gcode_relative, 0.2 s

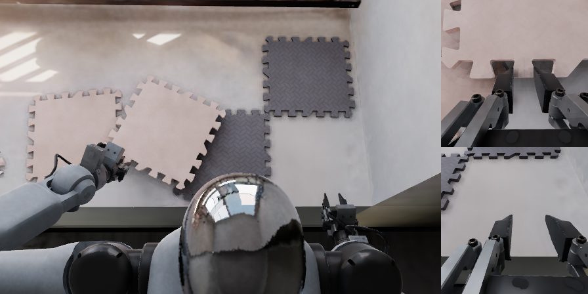R 228 -298 81, 85 0 -53, 0 -100 0, 39. L 334 312 47, 46 -21 -87, -41 -91 0, 24. Camera -20 21 1234, 32 0 -95, 1 -100 0

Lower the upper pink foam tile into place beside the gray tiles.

T1 G91 G1 X0.0 Y0.0 Z0.0 A0.0 B0.0 C0.0 S40.0
T2 G91 G1 X12.6 Y-51.9 Z0.6 A0.1 B0.0 C-8.1 S0.0
